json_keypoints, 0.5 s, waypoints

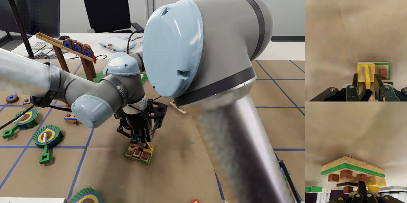R 307 28 41, -73 -38 -56, 47 -88 -1, 0. L 297 0 62, -5 -17 -98, -96 29 0, 27. Camera -67 -31 587, 74 2 -67, 2 -100 -1
{"right": {"points": [394.8, 73.8, 108.1, 302.0, 36.5, 41.0, 311.4, 18.9, 40.9]}, "left": {"points": [302.8, 20.2, 180.6, 274.0, 7.1, 62.4, 319.1, -6.3, 62.3]}}

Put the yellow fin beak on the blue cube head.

{"right": {"points": [393.8, 73.8, 106.2, 301.0, 36.5, 39.1, 310.4, 18.9, 38.9]}, "left": {"points": [301.9, 18.3, 169.8, 285.0, 2.4, 51.6, 304.2, -3.3, 51.3]}}
